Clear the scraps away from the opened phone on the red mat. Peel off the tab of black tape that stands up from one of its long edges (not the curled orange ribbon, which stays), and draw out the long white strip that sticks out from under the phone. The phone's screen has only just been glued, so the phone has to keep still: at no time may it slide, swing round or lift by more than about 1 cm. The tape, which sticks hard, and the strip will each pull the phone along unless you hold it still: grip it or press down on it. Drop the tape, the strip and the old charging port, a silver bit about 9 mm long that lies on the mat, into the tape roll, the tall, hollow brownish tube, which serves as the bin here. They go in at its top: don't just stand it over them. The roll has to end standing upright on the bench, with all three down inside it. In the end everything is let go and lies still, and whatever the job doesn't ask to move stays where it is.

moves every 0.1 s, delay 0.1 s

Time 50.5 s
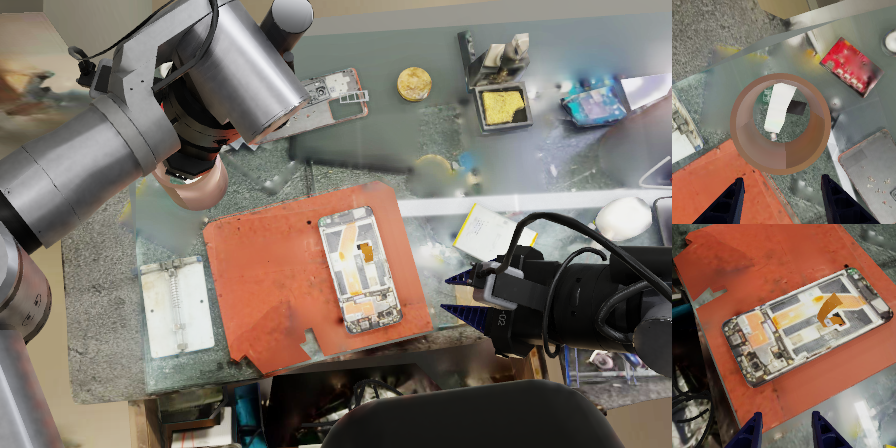C577 R532750288424563515519500598028e630679235 L459729327467594509526500597044e437650274

done
